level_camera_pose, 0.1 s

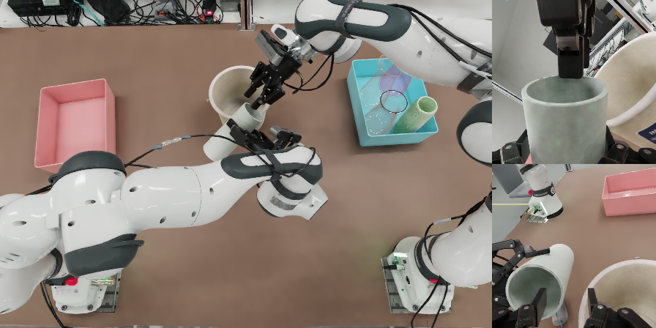R -1 786 500, -65 63 -42, -36 23 90, 49. L -44 823 440, -59 17 79, 57 78 26, 74. Camera 1057, -2 94 35, 100 2 0
R500696375435563458464523590049 L489706360441517579557578526074

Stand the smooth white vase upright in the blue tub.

R498698373434562458466525591049 L490705360441518579558578525034
